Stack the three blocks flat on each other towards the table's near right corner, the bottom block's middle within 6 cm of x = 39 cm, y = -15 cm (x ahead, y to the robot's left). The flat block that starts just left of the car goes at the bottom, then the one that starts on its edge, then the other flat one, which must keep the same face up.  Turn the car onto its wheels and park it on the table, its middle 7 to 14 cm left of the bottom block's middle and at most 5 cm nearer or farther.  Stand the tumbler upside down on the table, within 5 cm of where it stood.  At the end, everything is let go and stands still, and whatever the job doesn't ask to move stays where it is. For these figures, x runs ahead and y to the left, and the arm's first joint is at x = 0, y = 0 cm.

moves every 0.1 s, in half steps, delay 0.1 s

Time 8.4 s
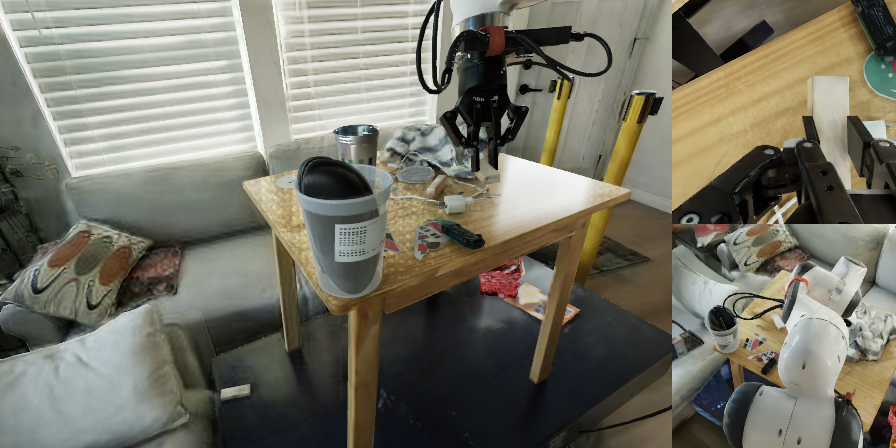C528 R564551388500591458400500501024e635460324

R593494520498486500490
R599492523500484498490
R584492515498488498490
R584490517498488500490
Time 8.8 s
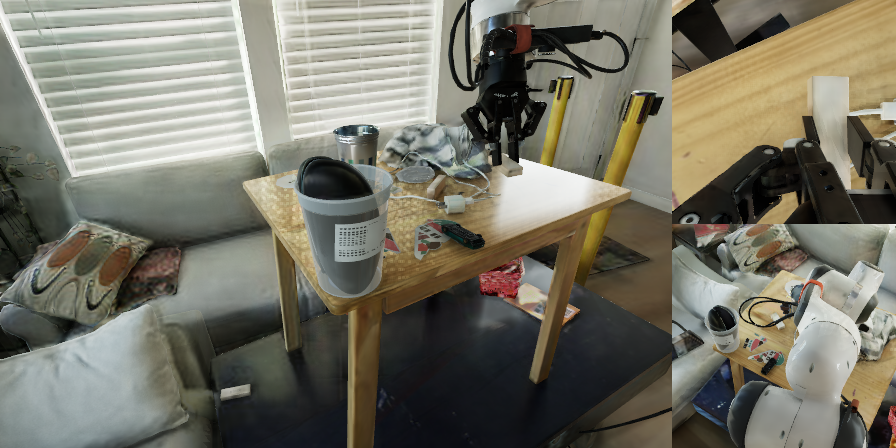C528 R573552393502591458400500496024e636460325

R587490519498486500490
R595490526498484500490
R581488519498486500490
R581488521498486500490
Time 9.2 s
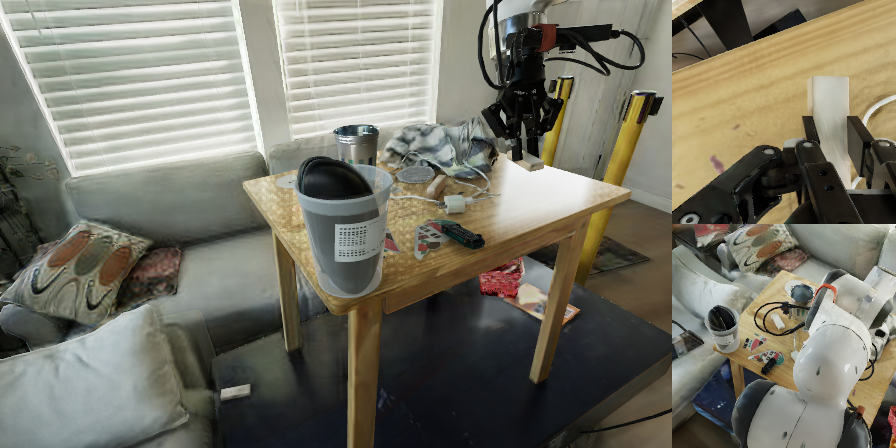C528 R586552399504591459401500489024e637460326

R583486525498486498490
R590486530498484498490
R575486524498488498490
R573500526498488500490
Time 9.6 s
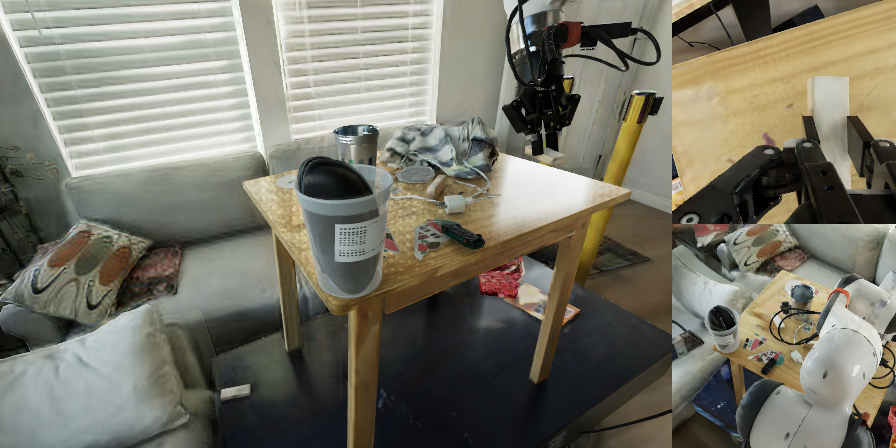C528 R597552405507591460401500483024e639460326

R569514527496488500490
R570522529496486498490
R563526527496488498490
R545532521498490500490
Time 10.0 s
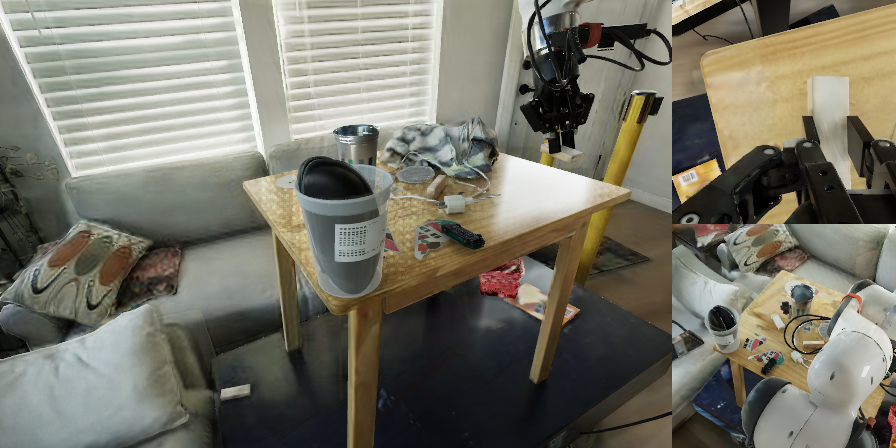C528 R607554409509591459402500478024e639461328

R526534515500494500490
R515532510
R513530505
R514526500
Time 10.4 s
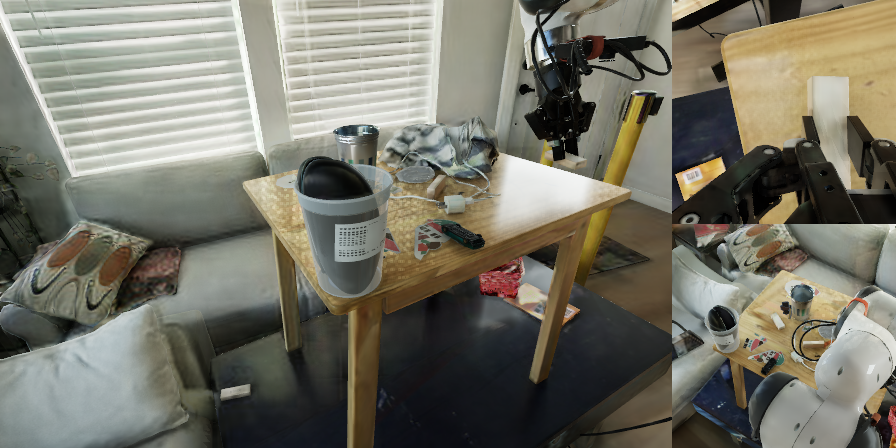C528 R609559411510590459403500477024e638461331

R516524498
R516524496
R516524496500496502490
R516522496
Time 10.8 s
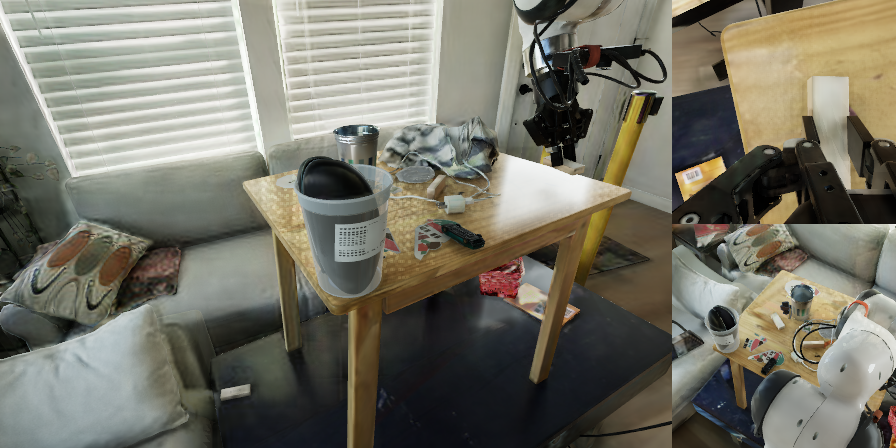C528 R610562412510590459403501476024e638462332

R513516495
R511510495
R511506495
R511504495
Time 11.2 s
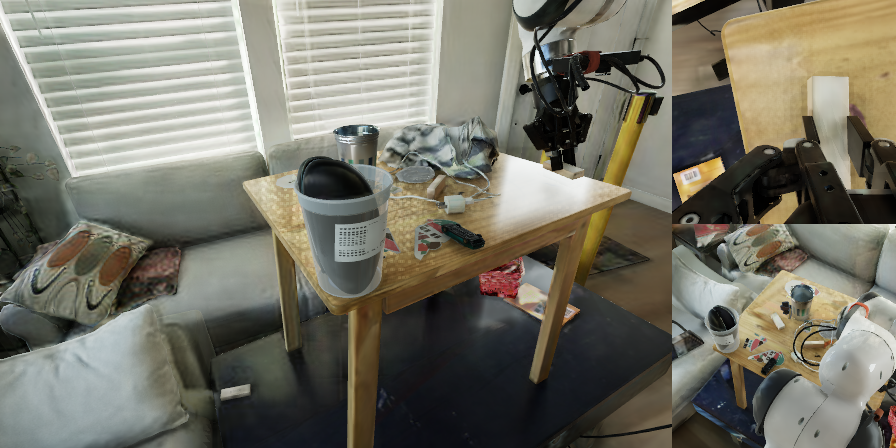C528 R610563412511590458403500476024e638462333

R511504495
R510502495
R505500493
R503498494
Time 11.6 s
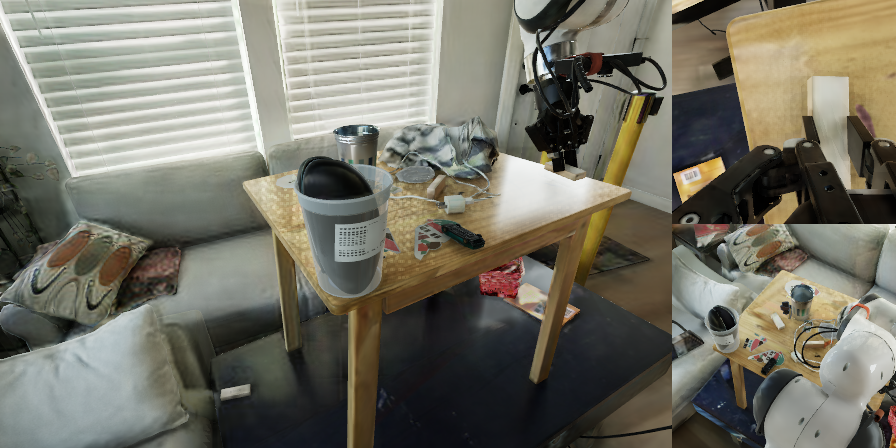C528 R611564412510590458403500475024e638462333

R499496494
R499494494
R498494496
hold
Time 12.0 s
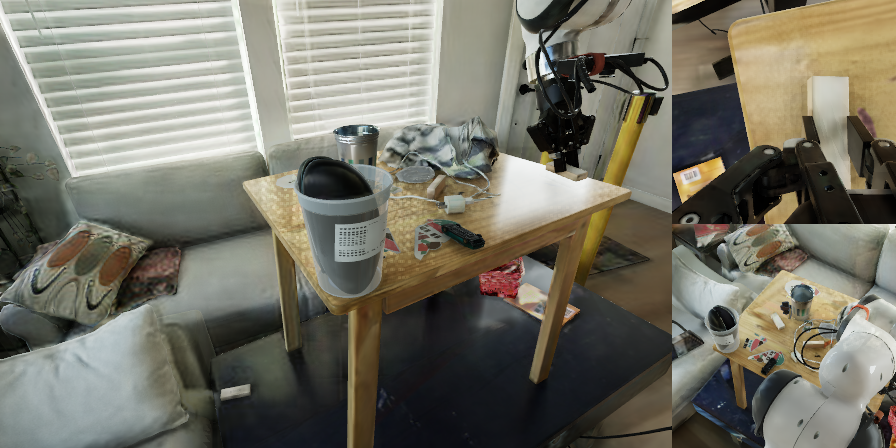C528 R611564411510591459403500475024e638462332

hold
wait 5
R500510502
R498520504
R498524504
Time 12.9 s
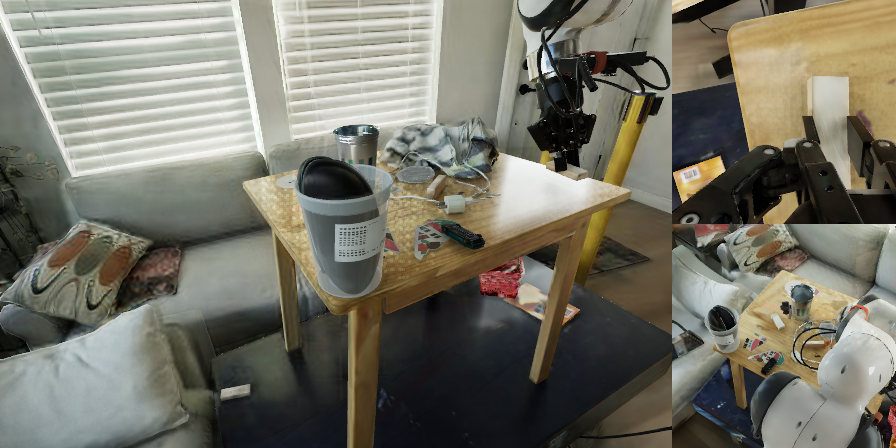C528 R611564411510591459403500475024e638462331

R498528504
R498524504
R499520506
R499514506
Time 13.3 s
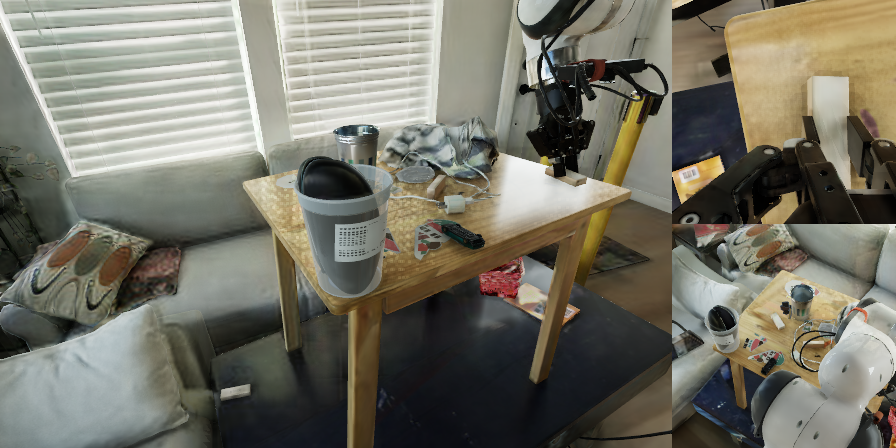C528 R611567411510591459403500475024e638462332

R499510506
R499508506
R499508506
R499508506500500498529
R499508506500500498529
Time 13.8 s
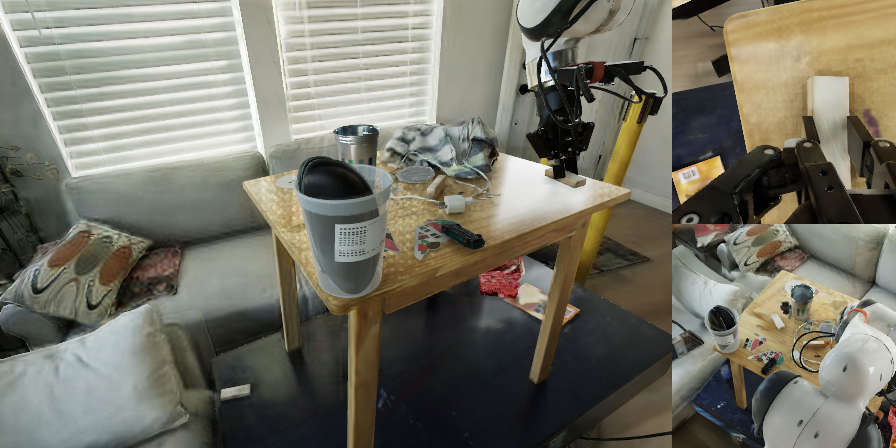C528 R611567411510591459403500475025e638462332

R498506504498500498527
R498502502498500498518
R498494502500500500509
R498490504
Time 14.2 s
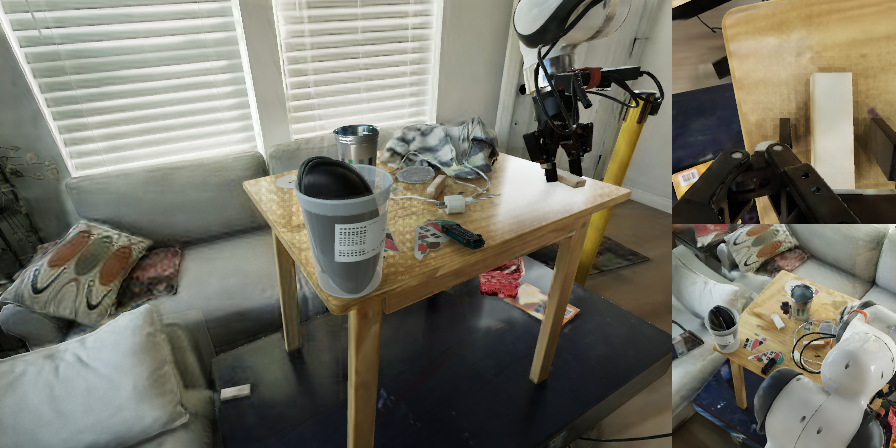C528 R612569411511590459403500475053e637462334

R498490502
R498490502
R498492500
R500494498
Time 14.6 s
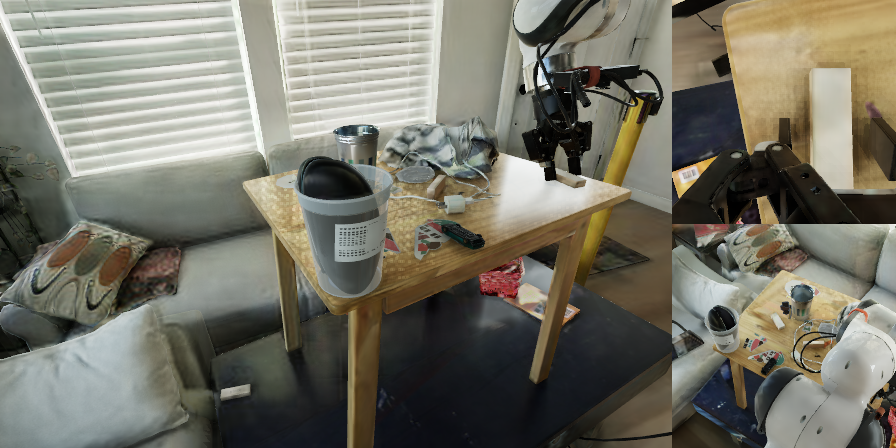C528 R611568412511591459403500475053e637462334

R500496496
R501496494
R490466501498506500500
R479434508496510500500
R455432489494526503500
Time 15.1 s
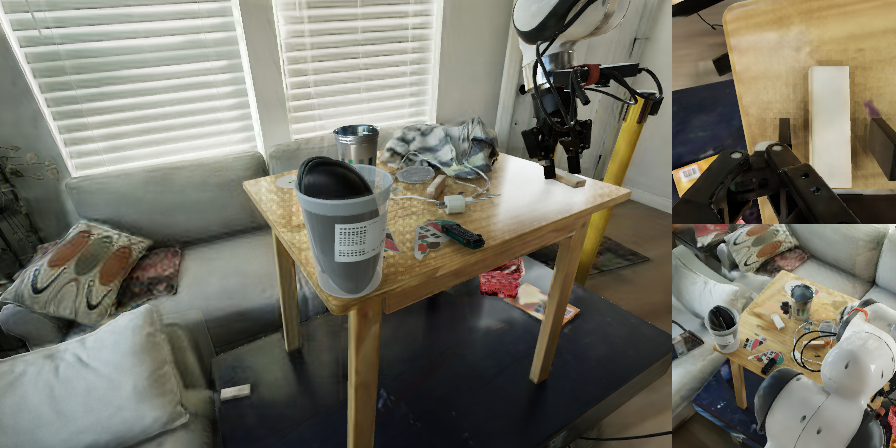C528 R611566413511591459403501476053e637462334

R432444467492540505500
R444468464492534505500
R442484450490538505508
R437492440490544505508
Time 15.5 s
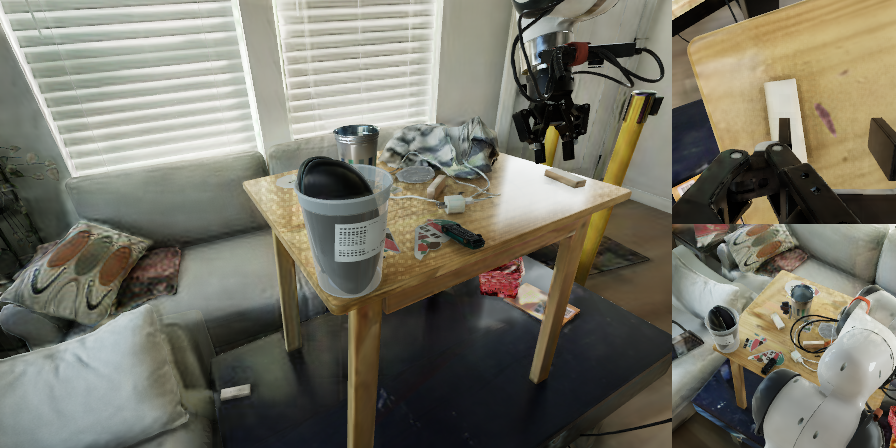C528 R603559410503590456400499492056e638462332

R448496447490536505506
R445496436490538505500
R438494428490544505500
R449496439492536505500
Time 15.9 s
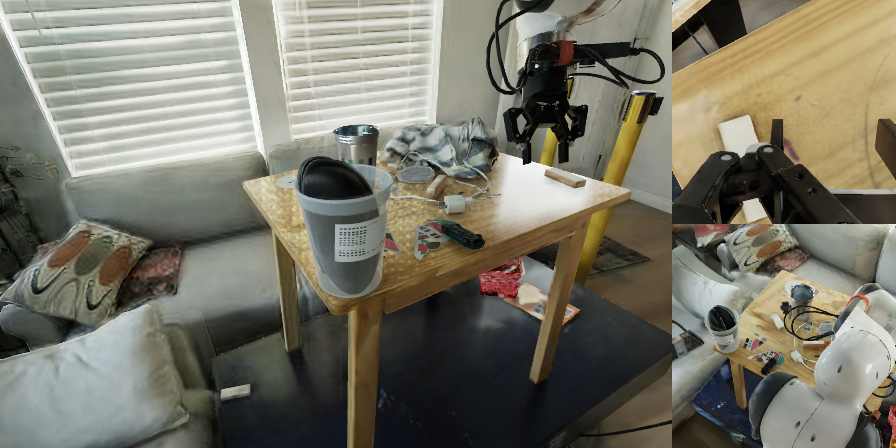C528 R595558404493587452401498511061e638461330

R445496436495538507507
R436498432495544507507
R448500445497536506505
R443502440497540506500
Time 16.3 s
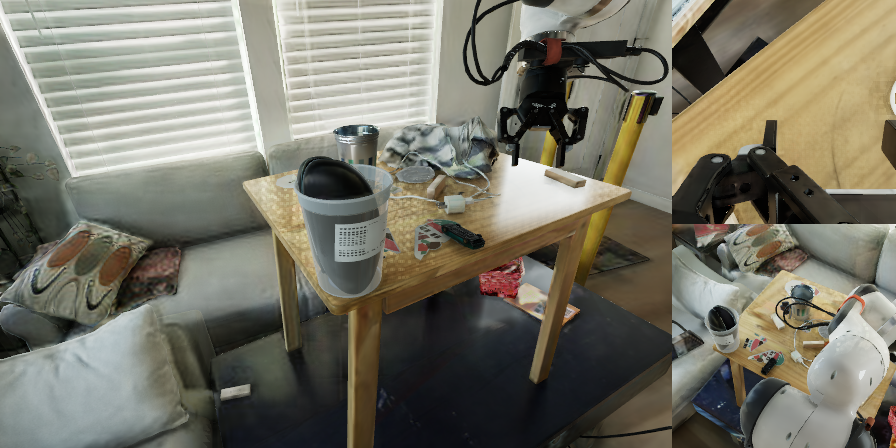C528 R587557397483585450404497528068e640460325

R437500436497546506500
R448502447497538506500
R445500440496542504507
R439500436495548507507
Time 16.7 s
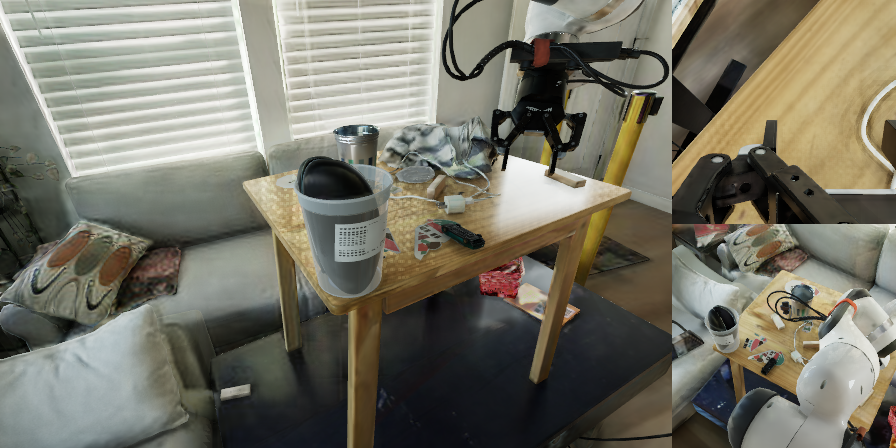C528 R580557391474584451410497543070e642460320

R450500447497538506505
R447500441497542506500
R441500436494546505500
R452500447496540504500
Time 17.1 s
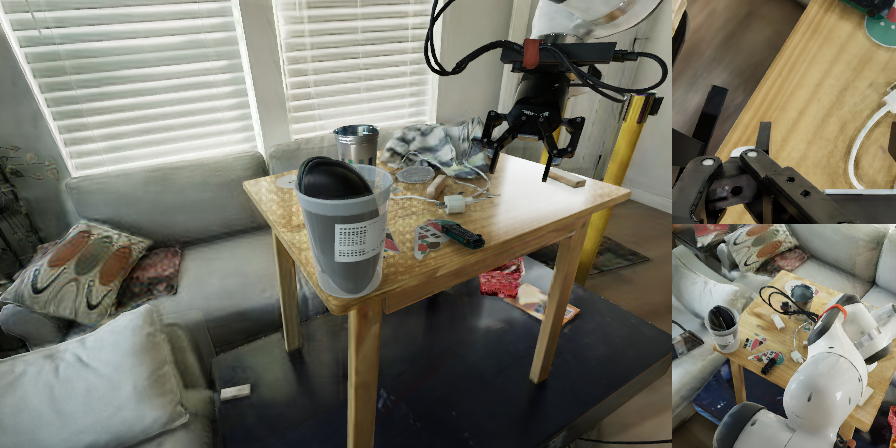C528 R571556383463581455421498561075e644459312

R447500441496542504507
R441498438495548507507
R454500451497540506505
R454502447496540504500
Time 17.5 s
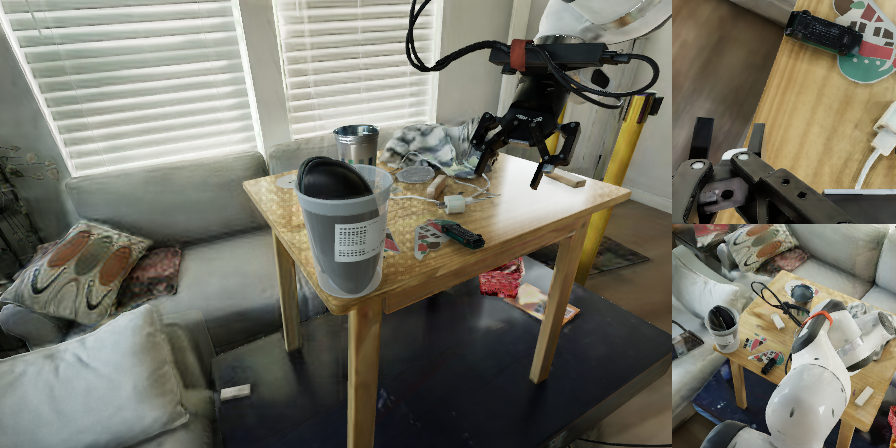C528 R563556376454580460433499575082e647460304

R456502448494540505500
R454502451494540505500
R461510456496532504506
R470516465498526504506
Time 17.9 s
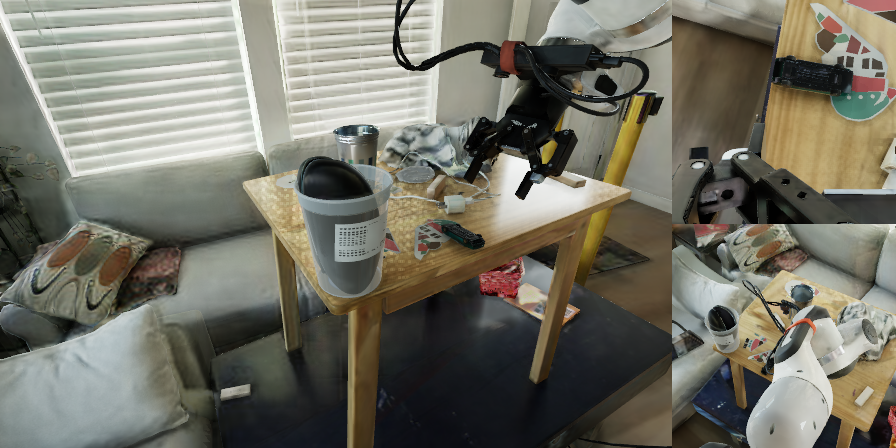C528 R556556370448578466446500584084e650461298

R477518472498520504500
R480518480498516504500
R482516484498514504500
R484516486498512502500
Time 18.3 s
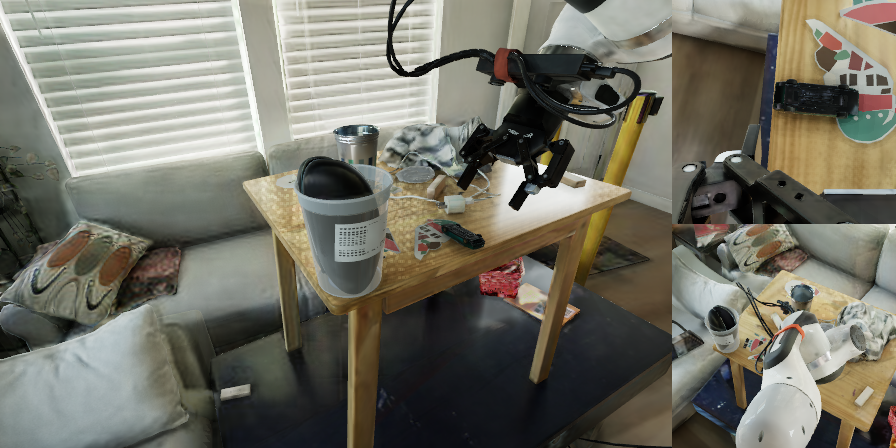C528 R553558367445578469450500587088e651461295

R484514486498512502500
R484514486498512502500
R484514486498512502500
R489512489498510502500
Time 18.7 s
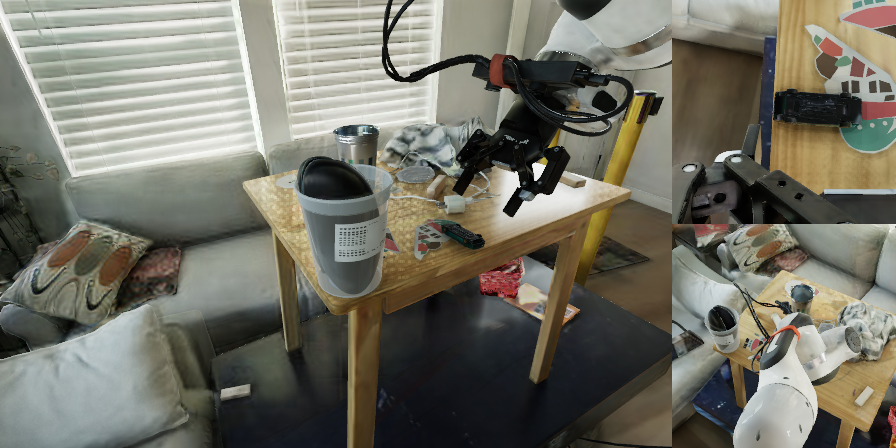C528 R551559366445578470452500588088e651461295

R493508493498508502500
R496506496498508502500
R498504496498508502500
R498504496498508504500
R498504496498508504500
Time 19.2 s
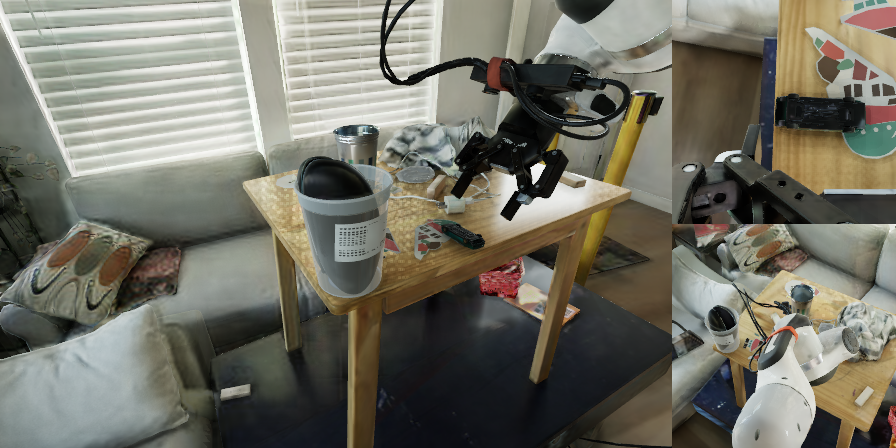C528 R550560365444577470453500588088e651461295

R500504496
R502502496
hold
R502496500
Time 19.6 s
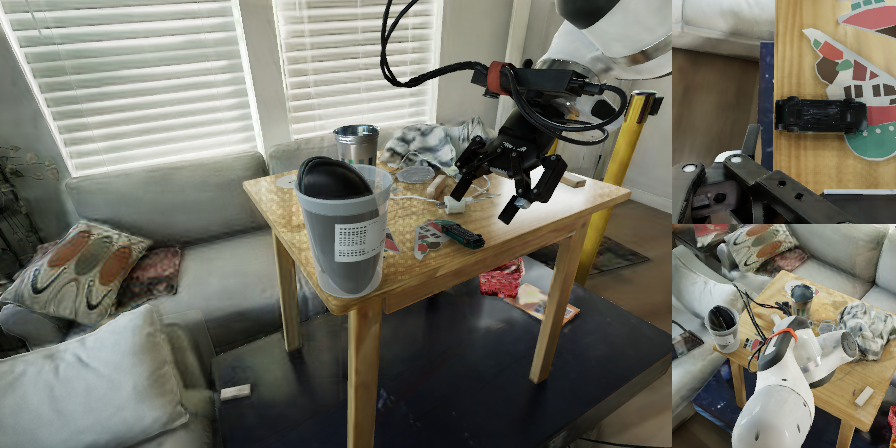C528 R550561365443577471456500590088e651461295

R502496500
hold
hold
hold
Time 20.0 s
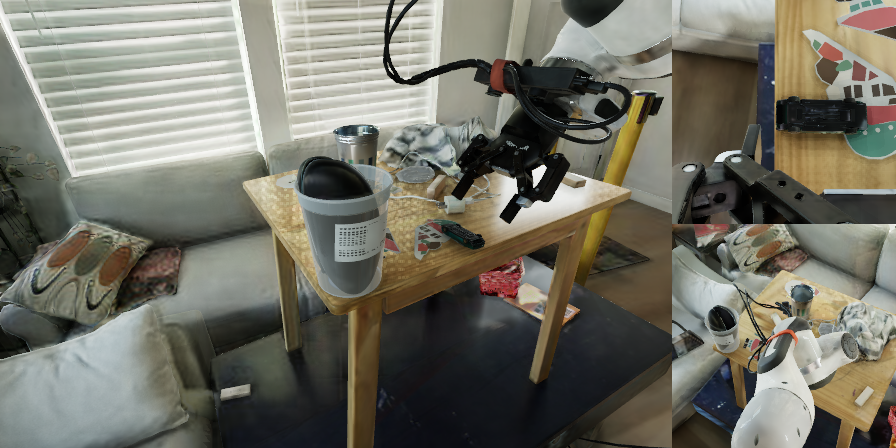C528 R550560365442576472456500590088e652462294

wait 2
R487514495
R479524490
R475532489
R479530492
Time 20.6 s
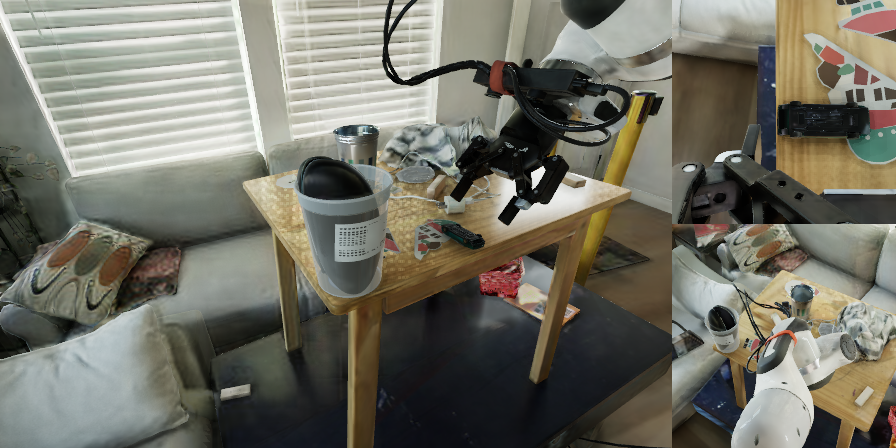C528 R548561363441576472457500590088e652462295

R479532494502500498500
R480528498
R480528498
R479526496
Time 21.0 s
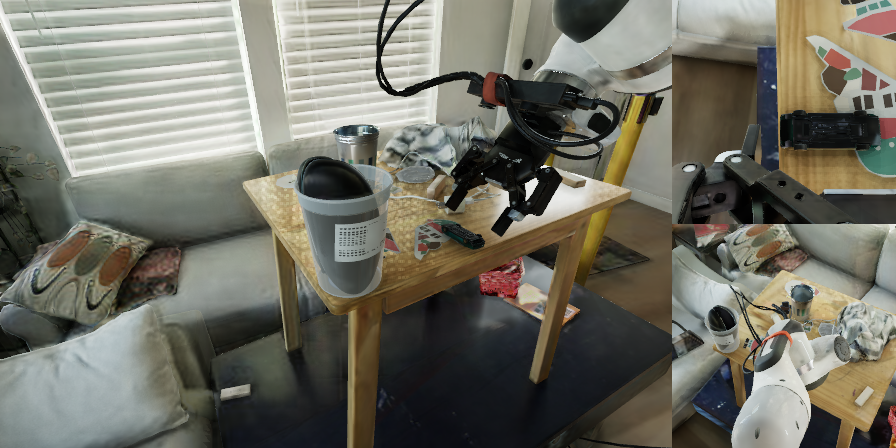C528 R546564362441576473458500591088e651461296

R482526498
R482526498
R482524498
R486520500
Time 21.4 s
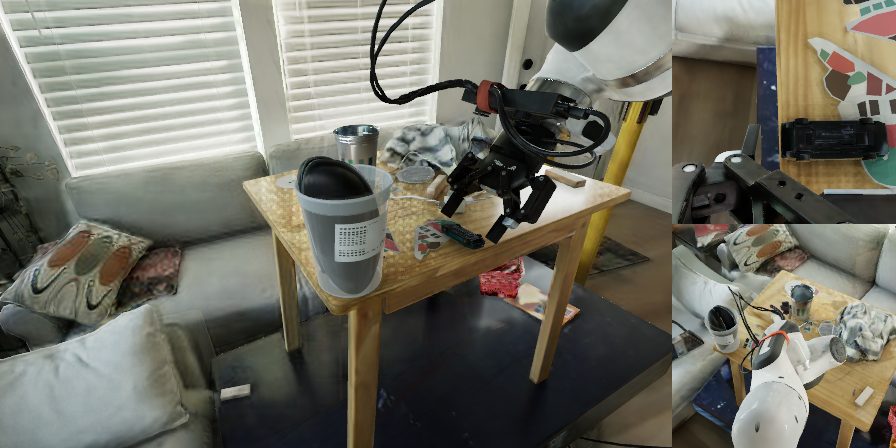C528 R545566361441576473459501591088e650461297

R488516501
R490512503
R492510505
R492510505
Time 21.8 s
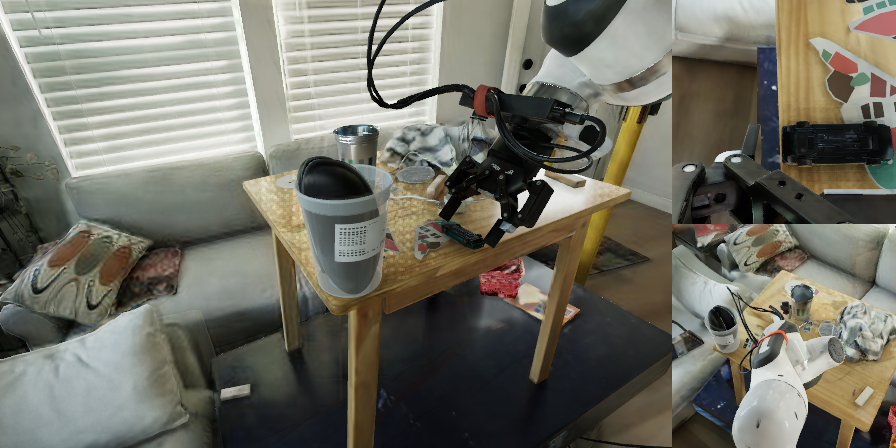C528 R544567361441576473459501591088e649461298

R492510503
R492510503
R494506505
R495502507
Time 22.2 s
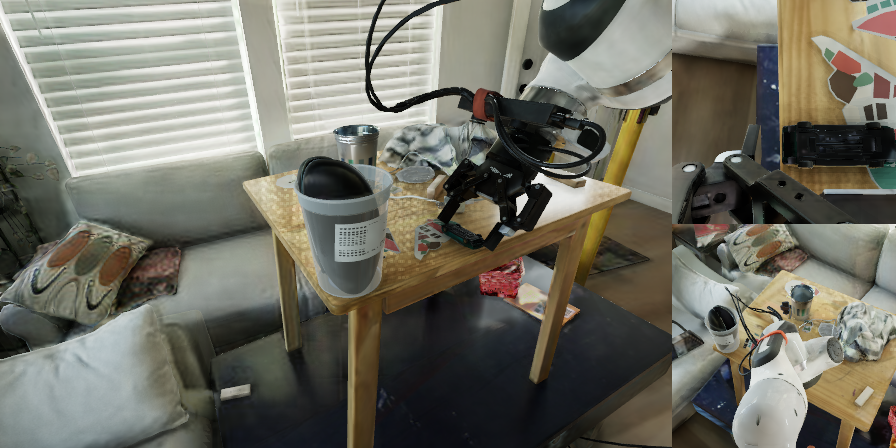C528 R544568360442577473458500591088e649460299

R497496506
R497496506
R498496504
hold
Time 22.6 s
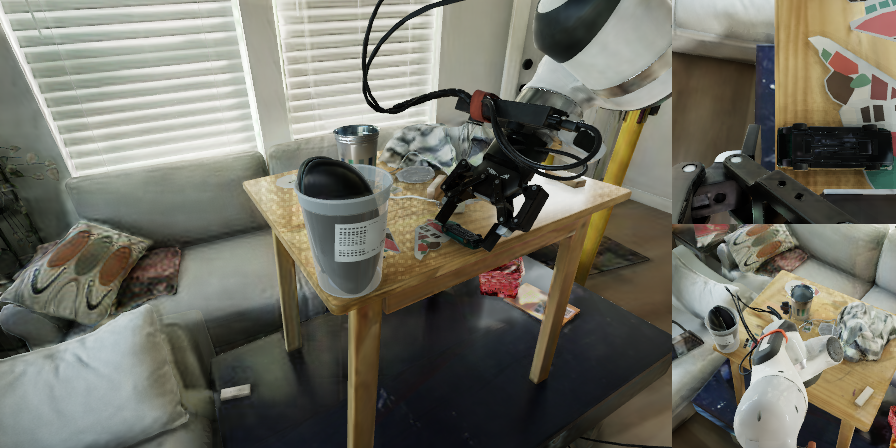C528 R543569361442577473457500590088e648460300

hold
hold
hold
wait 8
R502498498500500500465
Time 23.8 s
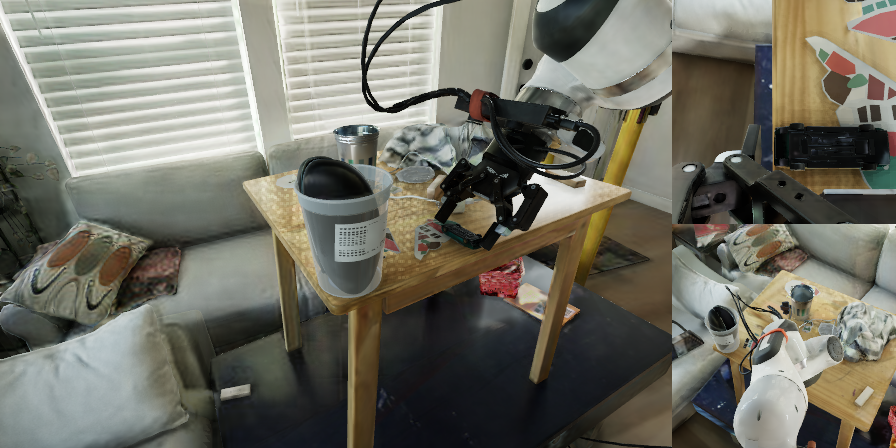C528 R543569361442577473457500590088e648460300

R502498500500502500465
R502498500500502500468
R502498500500502500478
R502500500500500500485
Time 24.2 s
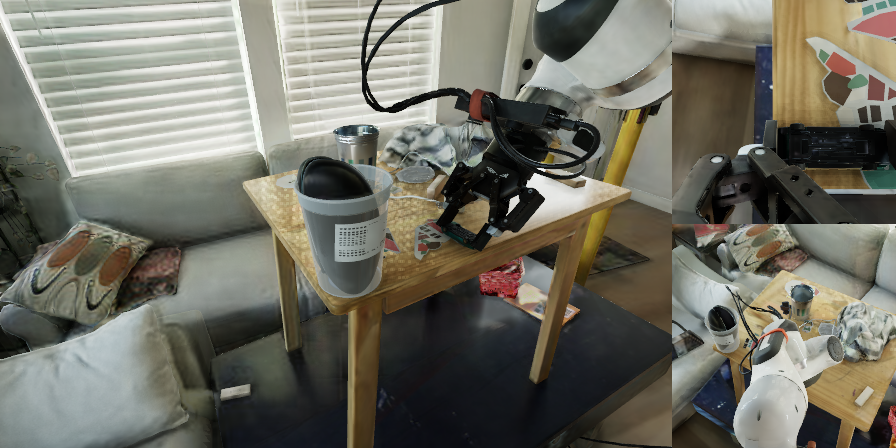C528 R543568361442577473457500590069e648460300

R502500500500500500485
R502500498500500500485
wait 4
R504460502500500498490
R508422503502500496490
R533396523508502483490
R557384540515502470490
